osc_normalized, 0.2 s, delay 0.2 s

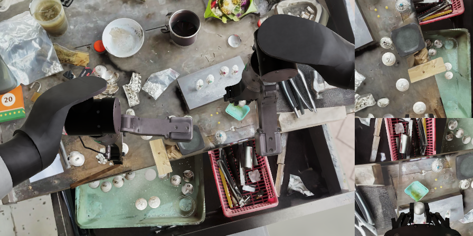R 400 -159 213, 0 7 -100, 15 99 6, 18. L 379 115 195, -1 -6 -100, -96 26 -1, 36. Camera 179 44 1116, 23 -6 -97, -26 -96 0

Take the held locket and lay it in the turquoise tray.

[0.010, -0.011, 0.009, -0.003, -0.005, -0.002, 1.00, -0.004, -0.002, -0.002, 0.000, 0.000, 0.000, -0.03]
